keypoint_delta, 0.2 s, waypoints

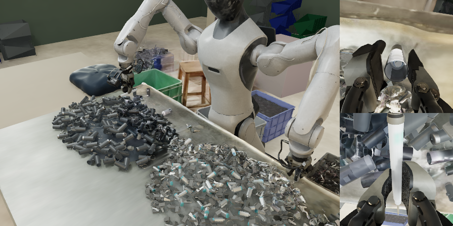R -227 629 1338, -1 100 -2, -75 1 66, 11. L 494 723 795, 23 94 25, 73 0 -68, 23. Camera 761, 0 49 87, 100 0 0

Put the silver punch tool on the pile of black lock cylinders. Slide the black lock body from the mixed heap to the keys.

R455510446496500510504500486 L500500500483500517516500486
